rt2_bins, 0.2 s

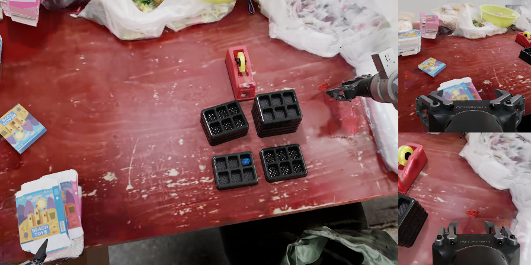R 609 -471 67, 54 17 -83, 31 -95 1, 53. L 309 333 205, 80 -24 -55, -29 -96 -1, 102. Camera 87 10 1030, 42 -7 -90, -17 -98 0

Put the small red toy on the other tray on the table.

0 136 129 116 129 128 116 122 128 128 128 128 128 128 0
